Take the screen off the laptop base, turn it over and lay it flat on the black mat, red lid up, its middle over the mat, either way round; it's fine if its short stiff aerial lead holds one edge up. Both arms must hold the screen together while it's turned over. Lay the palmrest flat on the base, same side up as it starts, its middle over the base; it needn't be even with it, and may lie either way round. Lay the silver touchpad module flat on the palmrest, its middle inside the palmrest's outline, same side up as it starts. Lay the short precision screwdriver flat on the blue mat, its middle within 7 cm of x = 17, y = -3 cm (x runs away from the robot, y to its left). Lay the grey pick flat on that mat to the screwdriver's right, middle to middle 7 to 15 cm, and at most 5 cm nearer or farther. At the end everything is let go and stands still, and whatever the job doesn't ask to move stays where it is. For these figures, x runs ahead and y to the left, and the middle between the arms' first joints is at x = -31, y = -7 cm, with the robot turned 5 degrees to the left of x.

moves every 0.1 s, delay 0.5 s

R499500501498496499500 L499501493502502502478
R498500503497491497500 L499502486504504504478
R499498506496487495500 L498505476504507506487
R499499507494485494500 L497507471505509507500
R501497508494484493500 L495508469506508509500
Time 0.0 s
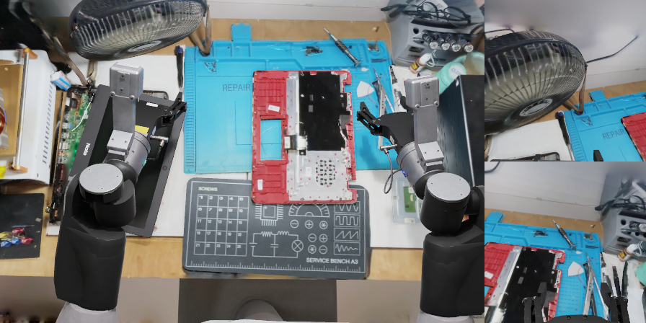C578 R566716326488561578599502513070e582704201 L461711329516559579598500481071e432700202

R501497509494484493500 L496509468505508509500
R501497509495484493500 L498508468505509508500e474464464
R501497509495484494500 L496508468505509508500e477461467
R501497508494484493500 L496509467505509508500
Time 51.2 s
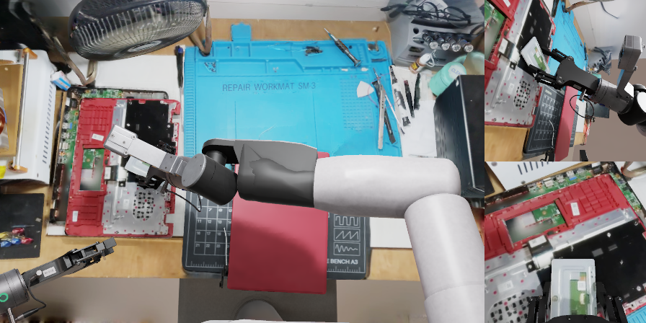C578 R450740302447581526544500590059e562664274 L442711259581542541538409519033e391616185

R500500501500500500511
hold
hold
hold
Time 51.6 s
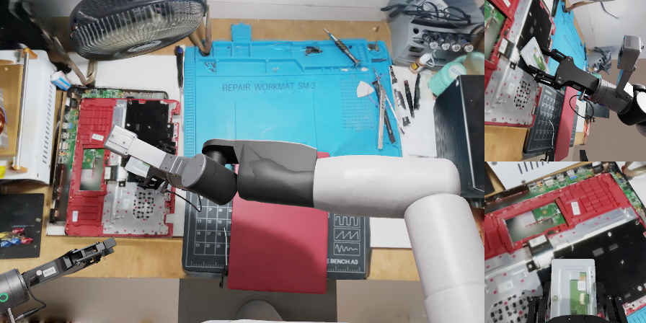C578 R450741301447581525544500590059e562664274 L442711259581542541538409519033e391616185

hold
R501490501
R503481502
R514479509500502500464
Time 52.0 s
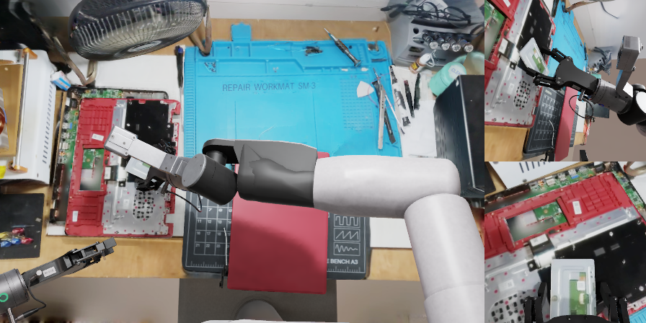C578 R450741301447581525544500590070e562664274 L442711259581542541538409519033e391616185

R525483516500503500464
R521490513500503499477e520501500
R522494513500503499495e519503498
R526496513499503500500
R534498519499504499500
R520498512
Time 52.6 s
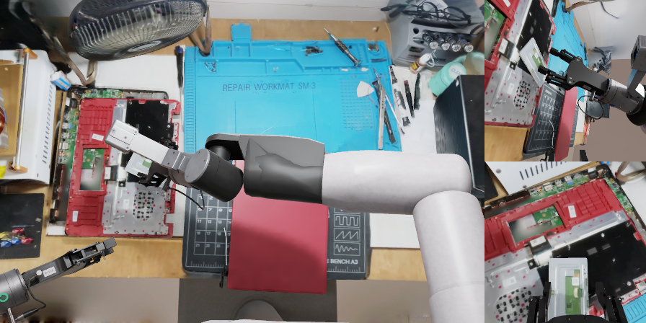C578 R455734304448581526546500589040e567662275 L442711259581542541538409519033e391616185

R520497511500502500500
R526496513499502500500
R534496520499504499500
R520496512e515501496
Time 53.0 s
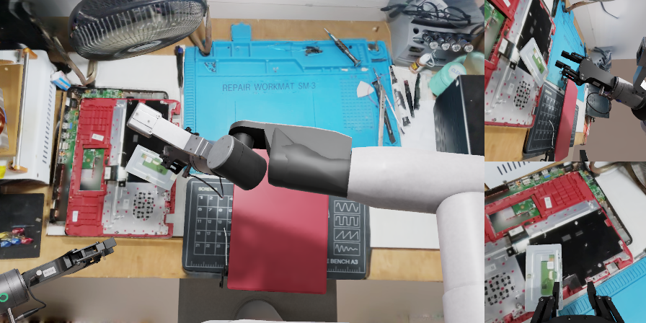C578 R466732310450582528550500587035e575661274 L442711259581542541538409519033e391616185

R520497511500503500500e515502495
R526497512499503500500
R534498518499504499500
R520497512
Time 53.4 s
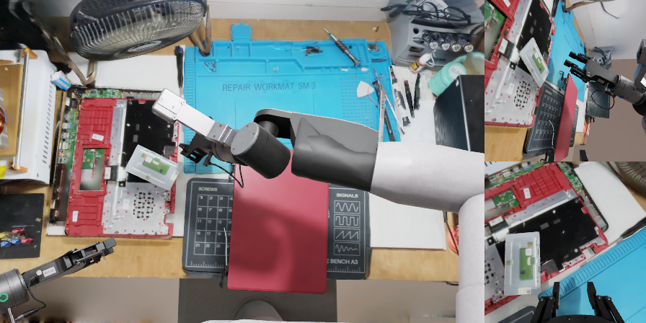C578 R476731315452582530553501585035e583659274 L442711259581542541538409519033e391616185

R520497512500502499500
R526496514499503499500
R534495520500504499500e520498492
R521497512e513501494
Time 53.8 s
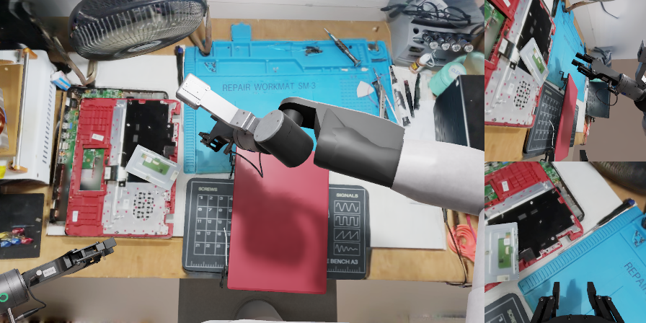C578 R486729320453583531556501583035e590658272 L442711259581542541538409519033e391616185

R520501511499503500500
R526502514498503499500
R534501522499504499500
R532502523500504499500
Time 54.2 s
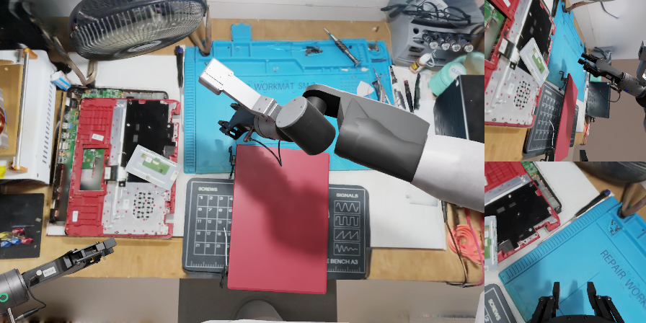C578 R496728326455583533559500581035e595656270 L442711259581542541538409519033e391616185

R531506523500504499500
R531507522500504499500
R520504514500503499500
R519504514499503499500
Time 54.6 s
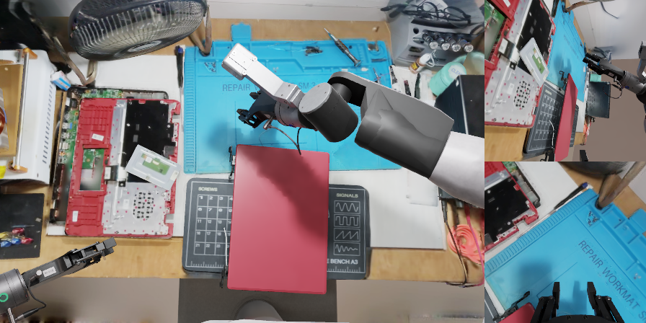C578 R505727331457584533562501578035e600655268 L442711259581542541538409519033e391616185

R523505518499503499500
R531507524500504499500e504503497
R520504514e503504497
R519506512499503500500
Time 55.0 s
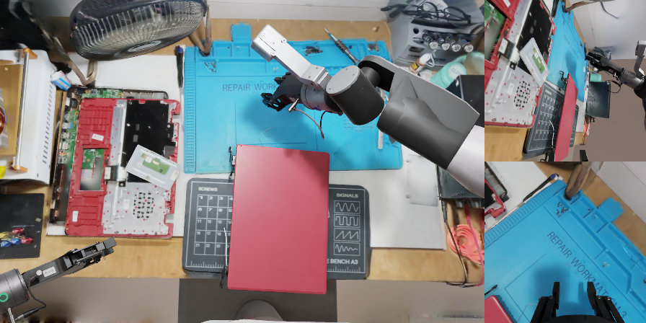C578 R516729339460584536566500575035e603653267 L442711259581542541538409519033e391616185

R523507516498503499500
R531508523499504499500
R518503515
R518504513500502499500
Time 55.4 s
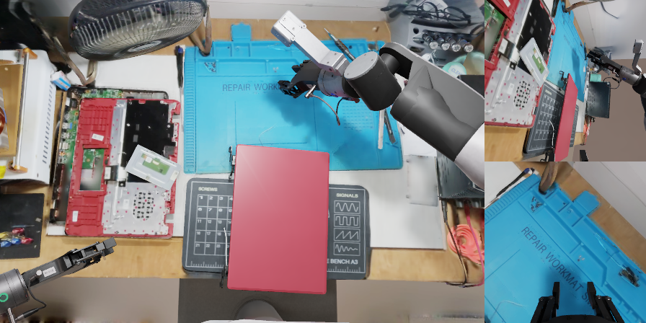C578 R525731346462585537569500572035e604652266 L442711259581542541538409519033e391616185

R523506518499503499500
R530507523499504499500
R518504514
R516503511500502499500
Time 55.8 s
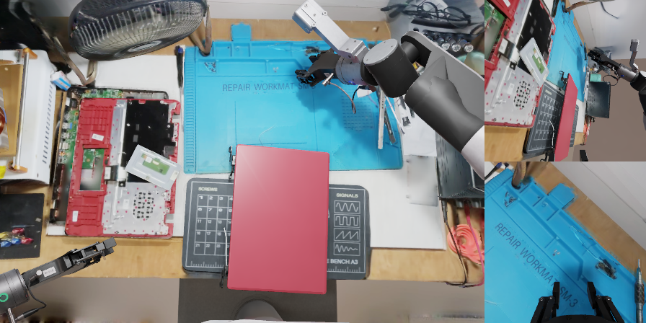C578 R534733353463585537572501570035e604652267 L442711259581542541538409519033e391616185

R516504512500502499500
R518504514
R514504511499502500500
R511503508
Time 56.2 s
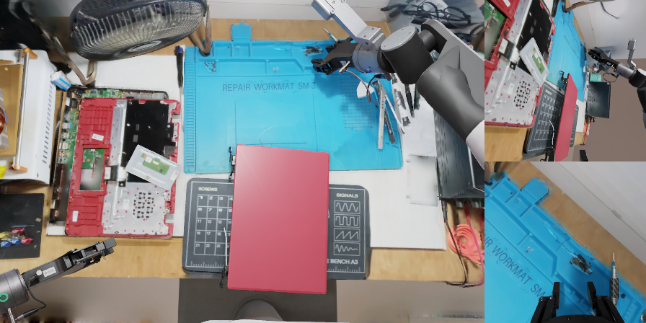C578 R544735359465586538574501567035e603652268 L442711259581542541538409519033e391616185

R508502506
R507502505500501499500
R506502505e497505500
R506502504
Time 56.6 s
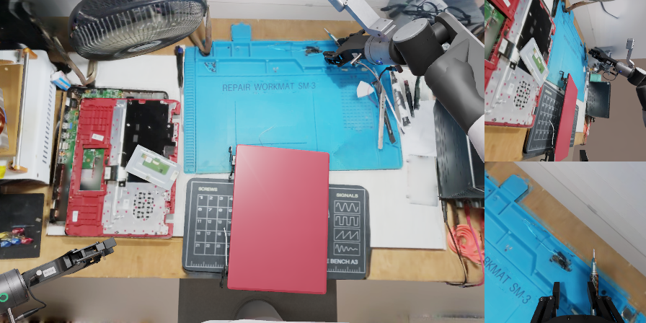C578 R550736364467586538576501565035e601651269 L442711259581542541538409519033e391616185

R504503502
R505503503
R504502502499501500500
R502502500
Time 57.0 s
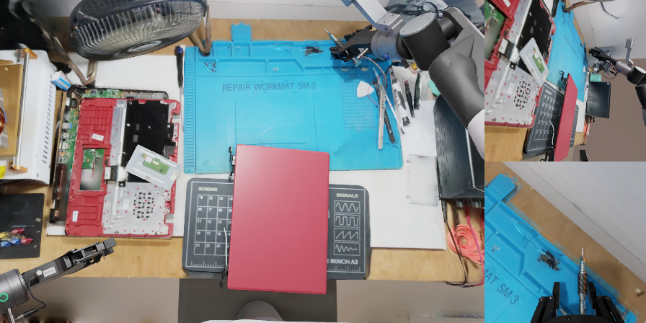C578 R553737367468586539577499564035e599652269 L442711259581542541538409519033e391616185

hold
hold
hold
hold
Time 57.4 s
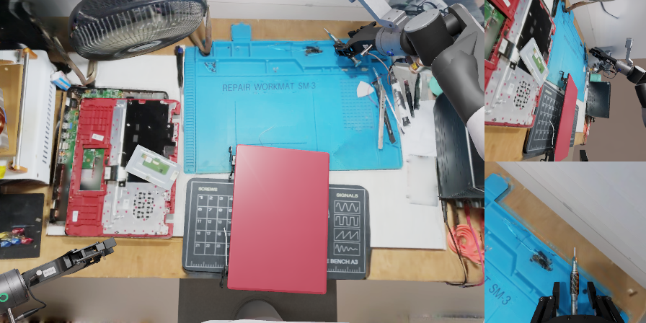C578 R555737368468586539577500563035e598653270 L442711259581542541538409519033e391616185

R501509500
R501516501
R500520499
R499519499500501500500
R499514499
R499509498
R499504499
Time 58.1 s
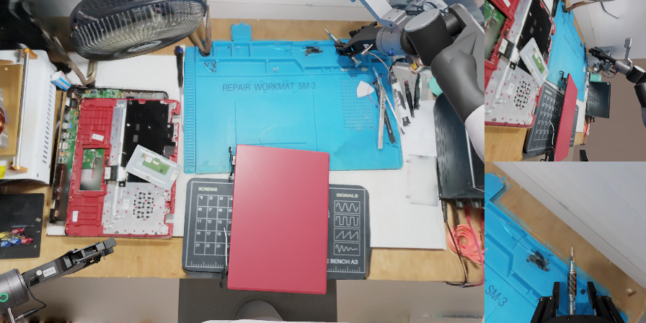C578 R555740369468586539578500563035e597654270 L442711259581542541538409519033e391616185

R500504500
R500503500500499500465
R499502499499499500465
R499501498500500500480
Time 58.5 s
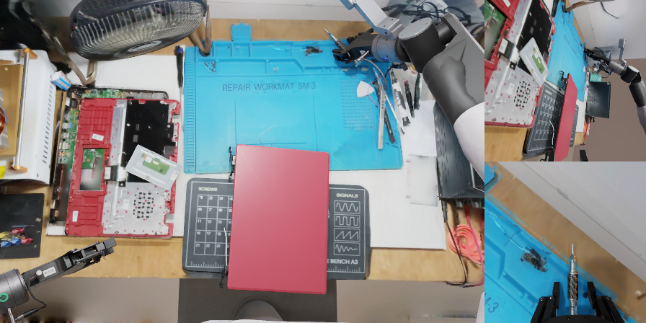C578 R555745368469587539578500562035e594656270 L442711259581542541538409519033e391616185

R500501499500500500488
R500501499500500500488
R501501500500500500488
R500492499
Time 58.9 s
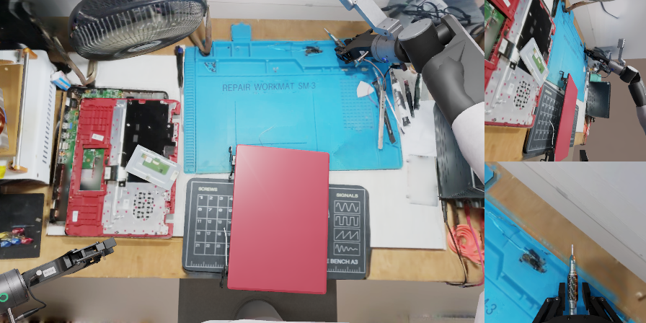C578 R555746369468586539578500562014e594657271 L442711259581542541538409519033e391616185

R500484499
R500479502
R500478504
R500486503
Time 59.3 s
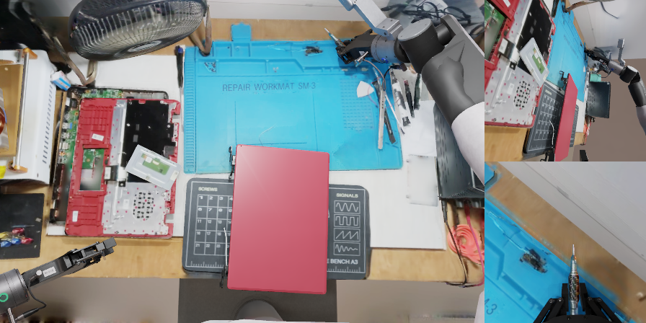C578 R555746369468586539578500562014e594656270 L442711259581542541538409519033e391616185

R500493503
R500497502
R500497502
R500497502
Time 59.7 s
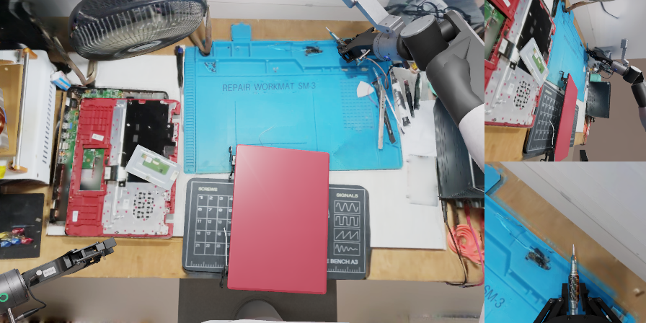C578 R555741367469587538578501563014e597655270 L442711259581542541538409519033e391616185

R500498501
hold
hold
hold
R491499493500498500490
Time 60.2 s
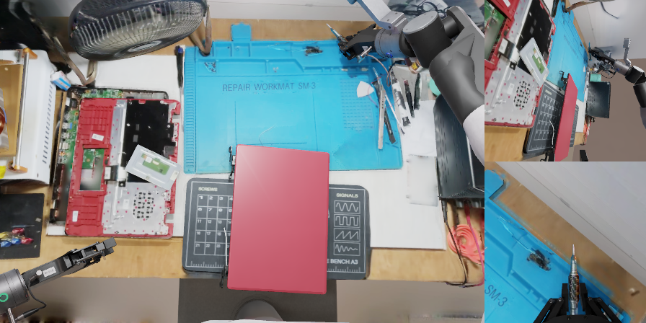C578 R555739368468587539578500563014e597654270 L442711259581542541538409519033e391616185

R483498485500496500490
R475497478500494500490
R473498476500493500490
R478499481499494500490
R479500480499495500490
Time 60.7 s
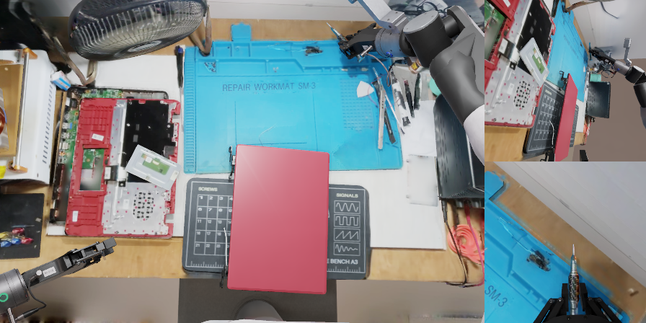C578 R554739367468587539578500563014e598653270 L442711259581542541538409519033e391616185

R476500477500494500490
R478500480500494501490
R479502480500495500490
R477504478500494500490
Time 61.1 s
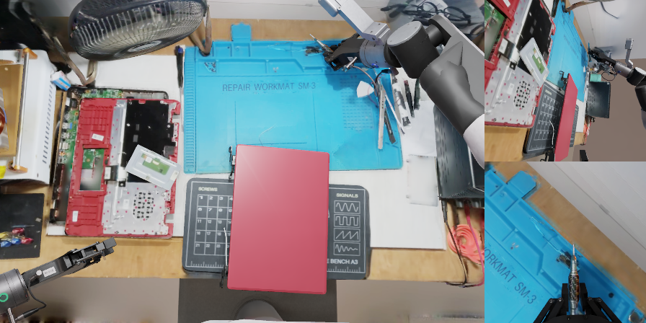C578 R544737360465587536572500570014e601653268 L442711259581542541538409519033e391616185

R477504478499494500490
R478506479499494500490e498510498
R474508476500493500490e497512498
R473508476499494501490
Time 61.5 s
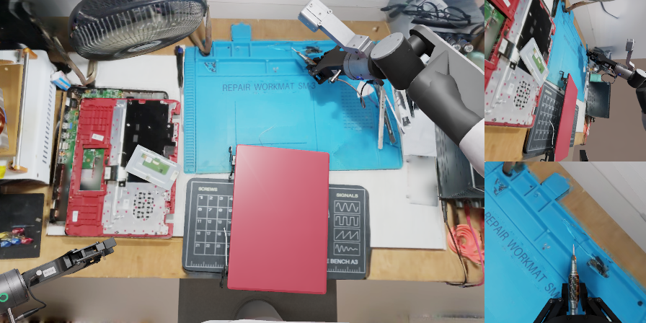C578 R536737353463586534567499574014e602653267 L442711259581542541538409519033e391616185

R478507479499495500490
R482507483500496500490
R484507484500496500490
R487506487499496500490
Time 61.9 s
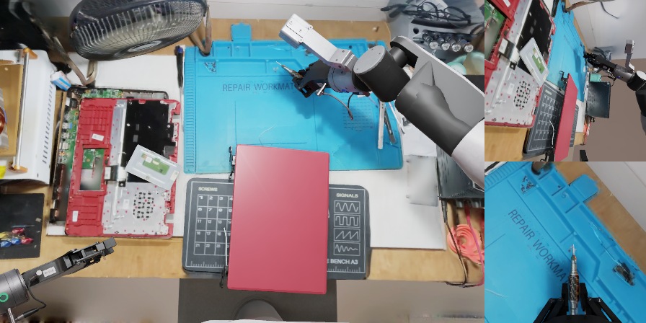C578 R526738345460586531560499580014e602655267 L442711259581542541538409519033e391616185

R490504490499497500490
R493506493
R495508494
R495509494500498500490
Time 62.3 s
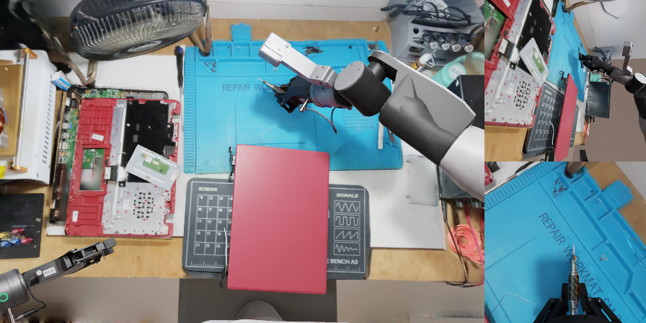C578 R518740338458586528556500583014e601658267 L442711259581542541538409519033e391616185

R496508495
R497507495
R498507497
R499508498
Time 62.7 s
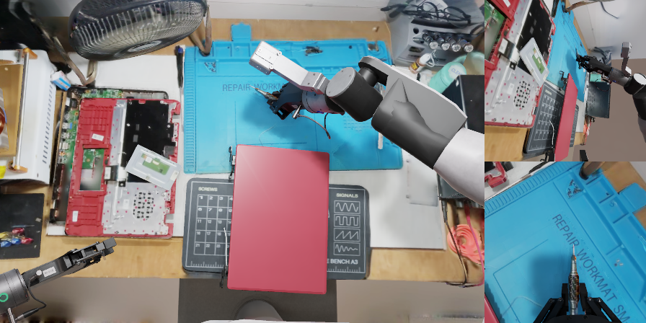C578 R515742336458587527554500584014e600658267 L442711259581542541538409519033e391616185

R499506498
R499504498
R499503498
R499502498
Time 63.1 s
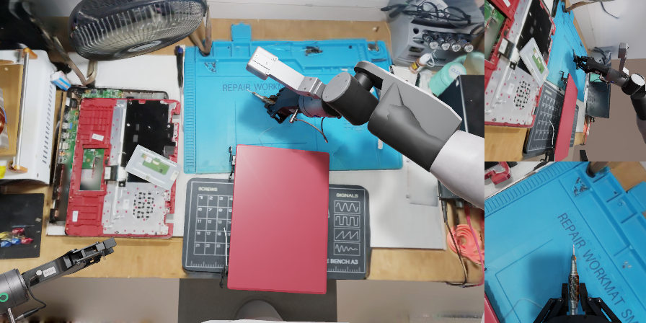C578 R514744335457586526552500585014e599659267 L442711259581542541538409519033e391616185

R499502498
R500502498
R500502498
hold
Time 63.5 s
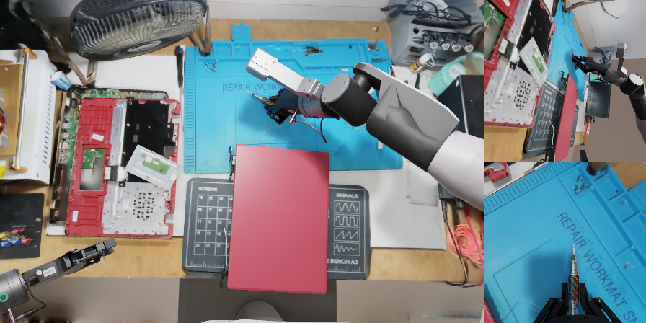C578 R514745335457586526552500585014e599660267 L442711259581542541538409519033e391616185

hold
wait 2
R500500500500500500517
R500500500500500500517
R500500500500500500514
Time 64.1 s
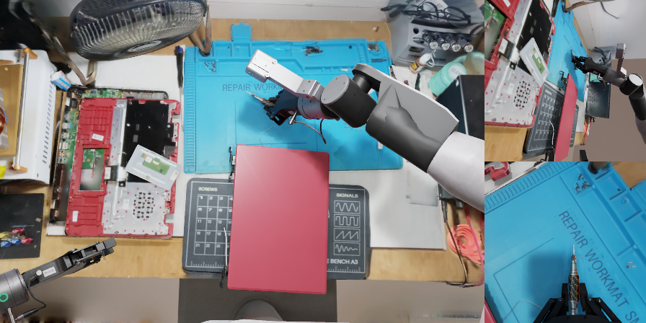C578 R514745335457587526552500585014e599660267 L442711259581542541538409519033e391616185

hold
hold
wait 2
R501491501
R502483501
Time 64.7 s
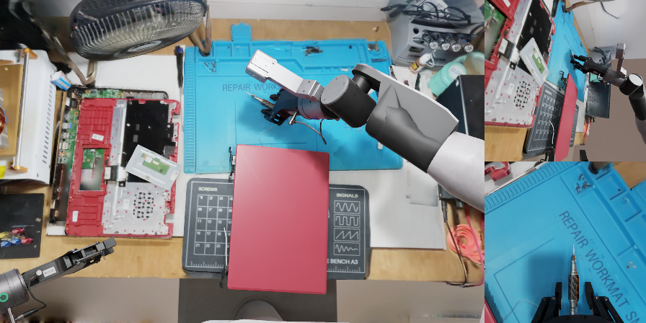C578 R514745335457587526552500585030e599660267 L442711259581542541538409519033e391616185

R514478505498500496526
R525479508497499493526
R532483512497499492515
R537490512496500491500
R535493511497500491500
R535494511497500491500
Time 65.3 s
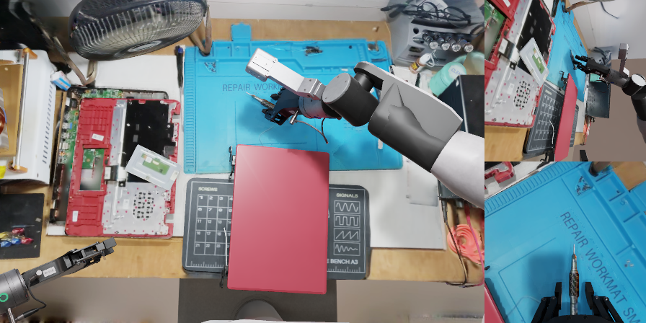C578 R516741334459588524552501586040e600657267 L442711259581542541538409519033e391616185

R536495510496500491500
R534495511497500492500
R533497511497499491500
R536500510496499490500
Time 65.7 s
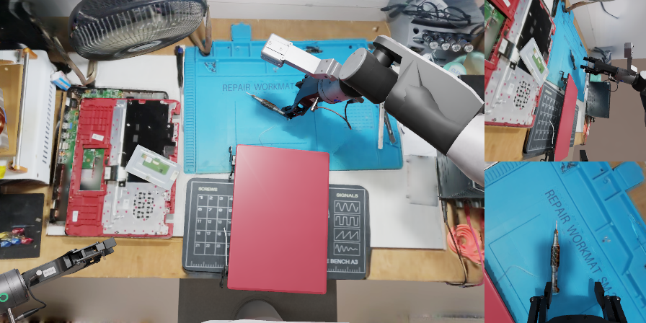C578 R529737336469594517550500587055e601650269 L442711259581542541538409519033e391616185

R533500510496500491500
R529500510497500493500
R524501508498499494500
R520501507498500495500
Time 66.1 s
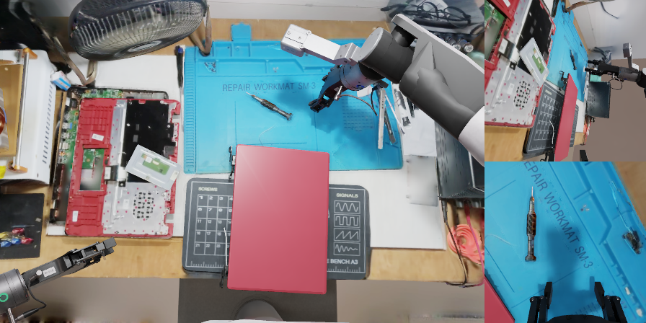C578 R543736339481598511549500587055e600644271 L442711259581542541538409519033e391616185

R516500505498500496500
R513499505499500496500
R510499504
R507499503499500498500
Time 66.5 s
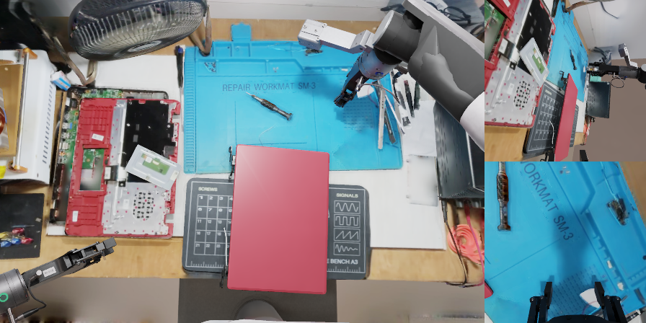C578 R556737341492600505548500588055e597640273 L442711259581542541538409519033e391616185

R507500503
R507499504499500498500
R508499503
R507499503500500498500
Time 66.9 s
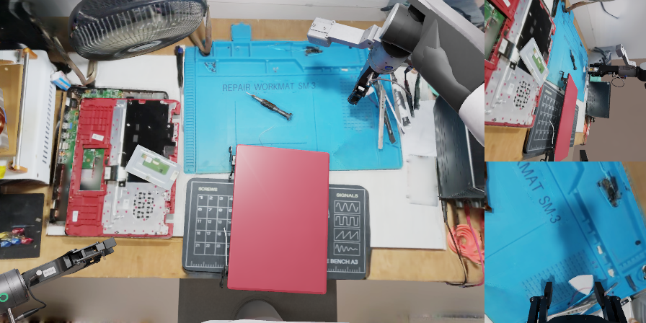C578 R561738342496600502548500588055e594639274 L442711259581542541538409519033e391616185

R504499502
R501499502
R500499501
hold
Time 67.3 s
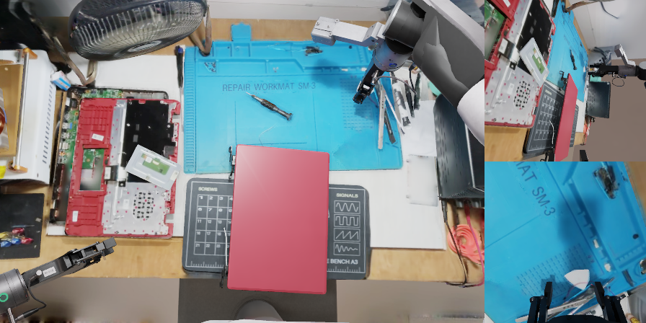C578 R564738343499600500547501588055e593639275 L442711259581542541538409519033e391616185

hold
hold
hold
hold
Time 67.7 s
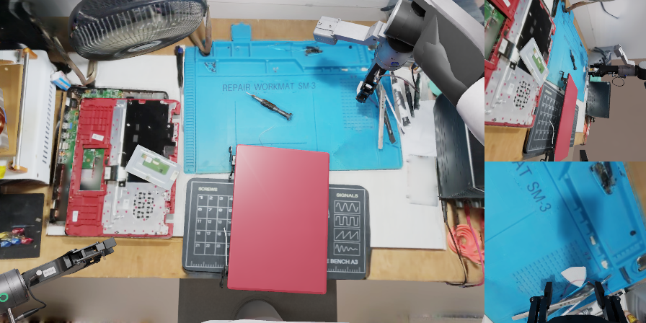C578 R565738343500600500547500588055e592639275 L442711259581542541538409519033e391616185

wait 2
R500507501
R501515501
R500519500
R499518499
R499513499
R499510498
R499506499
R499505499
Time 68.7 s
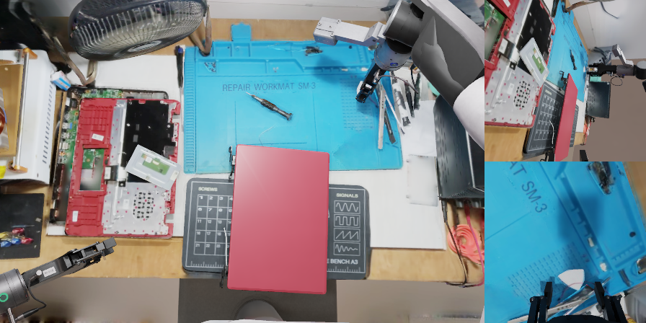C578 R566742344500600500548500588055e591641275 L442711259581542541538409519033e391616185

R499503500500499500460
R499502499500499500460
R499501499500500500460
R500501499499500500462
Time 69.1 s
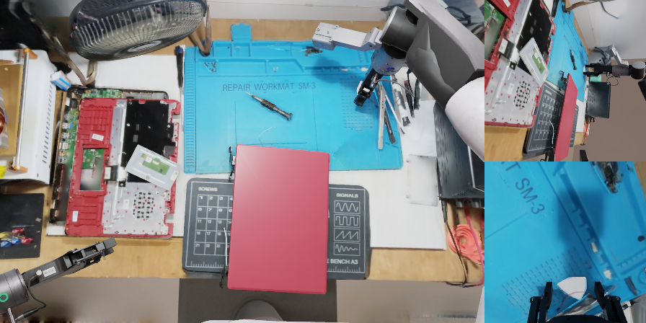C578 R566746343500600500548500588055e590644276 L442711259581542541538409519033e391616185

R500501500499500500462
R500501500500500500462
R499493499
R499484499
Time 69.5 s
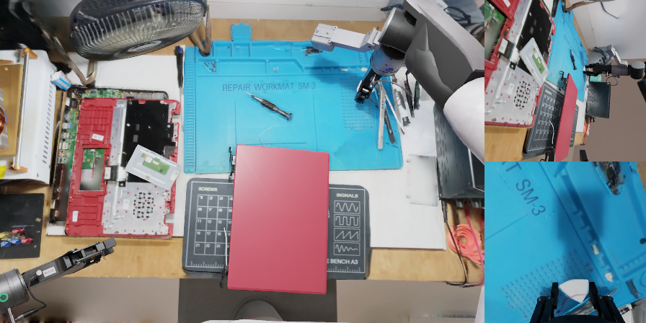C578 R565746344500600500547499588039e589644276 L442711259581542541538409519033e391616185

R500479501
R501480502
R501488502
R501495502
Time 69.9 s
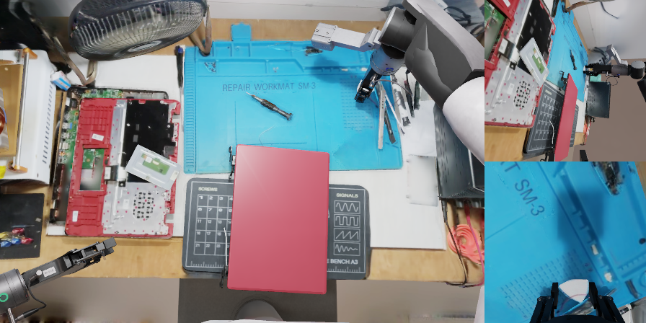C578 R565746343500600500547500588039e590643276 L442711259581542541538409519033e391616185

hold
hold
hold
hold
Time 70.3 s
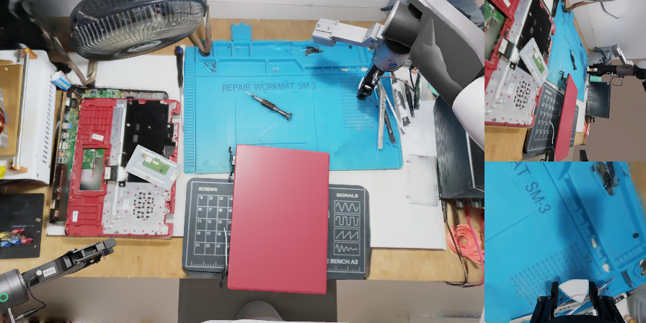C578 R565740343500600500547500588039e592640275 L442711259581542541538409519033e391616185

hold
hold
hold
R488501494
R477503489
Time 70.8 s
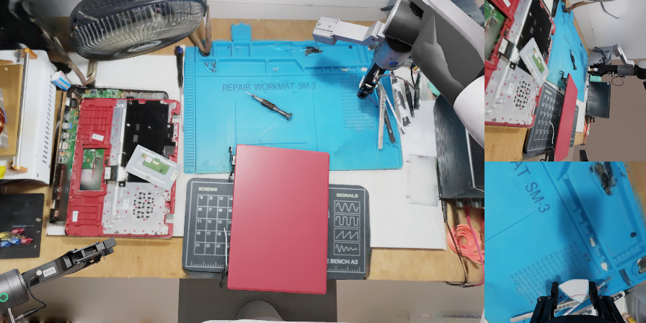C578 R565739343500600500547500588039e592640276 L442711259581542541538409519033e391616185

R467503485
R465504483
R468504484
R472505486
R476505488
R478505489
R482504491
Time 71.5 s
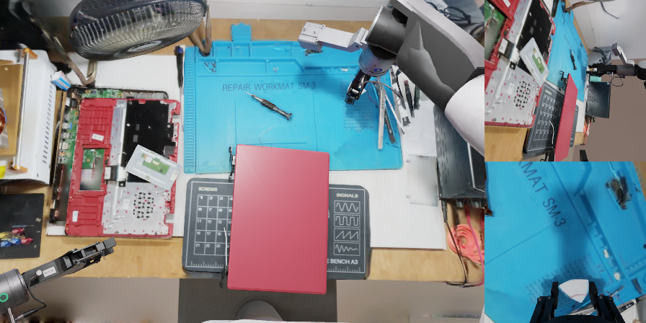C578 R555740339501600500548499588039e591640276 L442711259581542541538409519033e391616185

R487503493
R490504494
R493506496e495498502
R493507496e494497502
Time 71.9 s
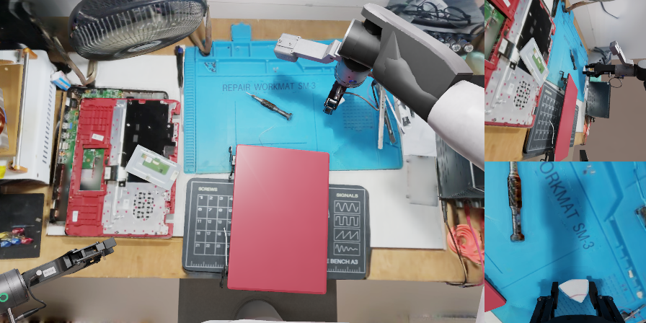C578 R546741335501600500548499588039e589642276 L442711259581542541538409519033e391616185

R497505499
R496504499
R497506499
R498507498
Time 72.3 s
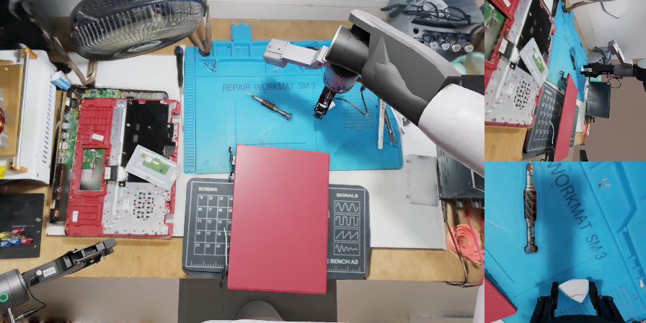C578 R541743333499600499548501588039e587643277 L442711259581542541538409519033e391616185

R499505499
R499502499e497496501
Re498496501
hold
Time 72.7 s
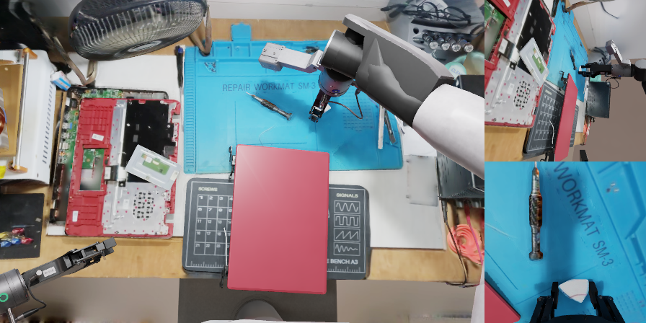C578 R540745333501600500547500588039e586643277 L442711259581542541538409519033e391616185

hold
hold
R499501499500500500514
R499501499500500500510
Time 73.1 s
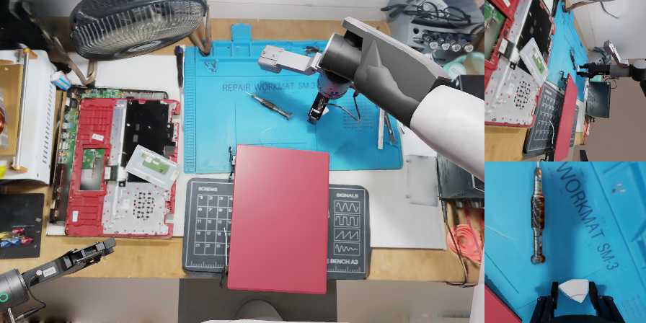C578 R540746332500600500548500588039e585643277 L442711259581542541538409519033e391616185

R499500499500500500508
hold
hold
hold
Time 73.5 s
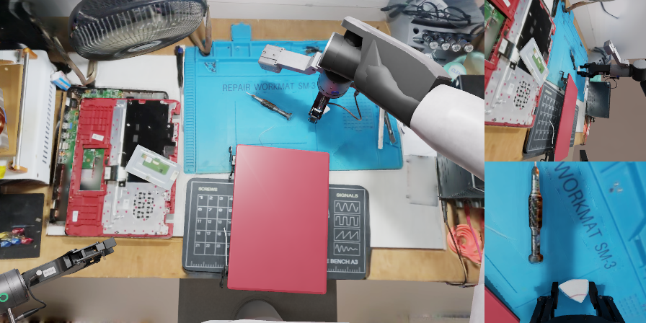C578 R540746333501600500547500588040e585643277 L442711259581542541538409519033e391616185

R500492500
R501483500
R504468502
R507459502
